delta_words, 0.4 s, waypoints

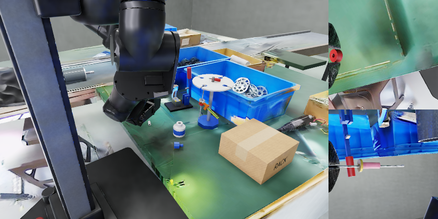R 24 365 834, 51 -6 86, 4 -99 -10, 3. L -201 457 987, -33 93 18, -94 -30 -16, 19. Camera 523, 0 50 86, 100 0 0

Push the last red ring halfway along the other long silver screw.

R up 1 tipaway 0 close 3 L right 19 up 41 near 2 tipnear 21 ccw 8 tipleft 3 close 19
